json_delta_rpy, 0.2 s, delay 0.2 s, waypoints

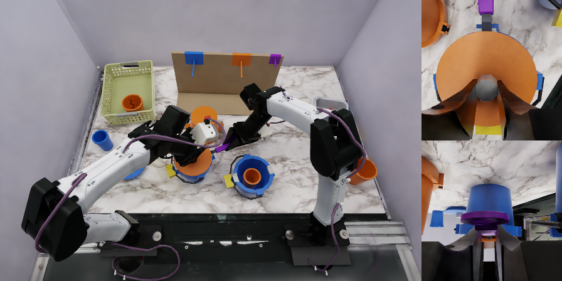R 293 -27 99, -20 45 -87, -91 -42 0, 18. L 237 97 133, 26 -55 -79, -91 -41 -1, 26. Camera -109 44 852, 49 -1 -87, -1 -100 0

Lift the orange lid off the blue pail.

{"right": {"position": {"x": -4.0, "y": -2.0, "z": -4.0}, "rotation": {"roll": 0.8, "pitch": 1.7, "yaw": -0.6}, "grip": 0.00}, "left": {"position": {"x": -2.0, "y": 0.0, "z": 10.0}, "rotation": {"roll": 0.1, "pitch": 0.8, "yaw": 0.4}, "grip": 0.00}}
